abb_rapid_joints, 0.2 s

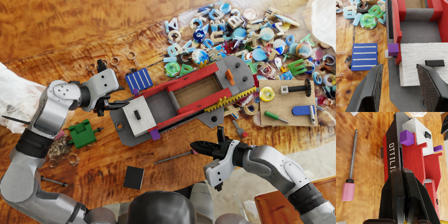R joints -43 -110 40 -35 37 -28 29, 202 -64 122, 23 84 -50, 64 25 72, 0. L joints -122 80 -100 7 -77 37 -58, 318 115 139, 24 -67 -70, -92 -39 5, 36. Camera 117 -2 846, 23 1 -97, 4 -100 0
T_ROB_R: MoveAbsJ [-43.2,-110.1,40.2,-35.2,37.5,-28.5,29.1], vmax, fine, tool0;
T_ROB_R: g_MoveTo 0.0;
T_ROB_L: MoveAbsJ [-122.4,80.3,-99.5,6.5,-76.5,37.1,-58.2], vmax, fine, tool0;
T_ROB_L: g_MoveTo 35.6;

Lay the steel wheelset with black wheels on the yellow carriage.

T_ROB_R: MoveAbsJ [-43.0,-109.6,40.4,-35.2,38.9,-29.3,30.2], vmax, fine, tool0;
T_ROB_L: MoveAbsJ [-119.9,83.2,-99.3,9.8,-74.6,29.1,-64.7], vmax, fine, tool0;
T_ROB_L: g_MoveTo 36.1;
